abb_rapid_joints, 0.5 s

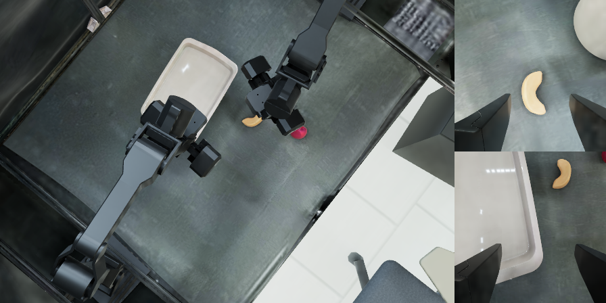R joints 12 93 80 -53 7 10, -38 -88 173, 5 42 -91, 100 -6 3, 57. L joints 8 100 71 -36 13 28, 38 64 104, -15 -44 -89, -94 33 0, 45. Camera 133 -168 1410, -7 8 -99, 78 63 0
T_ROB_R: MoveAbsJ [12.5,93.5,80.2,-52.9,6.6,10.1], vmax, fine, tool0;
T_ROB_R: g_MoveTo 57.2;
T_ROB_L: MoveAbsJ [7.9,100.4,70.8,-36.3,13.1,27.6], vmax, fine, tool0;
T_ROB_L: g_MoveTo 45.1;

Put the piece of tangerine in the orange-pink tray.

T_ROB_R: MoveAbsJ [-9.1,88.6,70.8,-38.7,0.6,1.2], vmax, fine, tool0;
T_ROB_R: g_MoveTo 66.1;
T_ROB_L: MoveAbsJ [10.3,106.9,73.0,-36.8,15.1,37.7], vmax, fine, tool0;
T_ROB_L: g_MoveTo 46.3;
